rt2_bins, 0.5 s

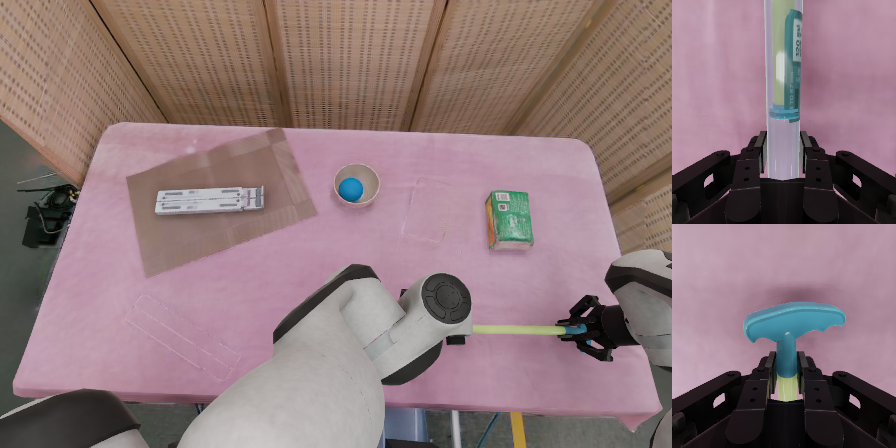R 361 -510 53, 0 30 -95, -100 -6 -2, 17. L 337 -150 67, 1 0 -100, -100 -6 -1, 27. Camera 226 -7 869, 39 2 -92, 8 -100 1

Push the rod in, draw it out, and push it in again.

0 128 126 128 129 128 127 254 128 128 128 128 128 128 255
